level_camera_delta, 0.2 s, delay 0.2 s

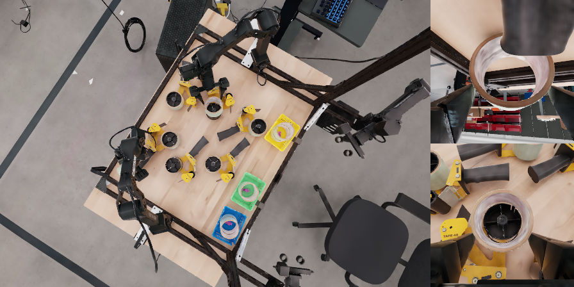R -11 994 282, 16 78 -60, -96 -2 -28, 77. L -413 1017 -48, -55 70 -46, 65 1 -76, 79. Camera 1090, 0 100 8, 100 0 0

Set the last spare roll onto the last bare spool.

R501510495502500500461 L500500500500500500460
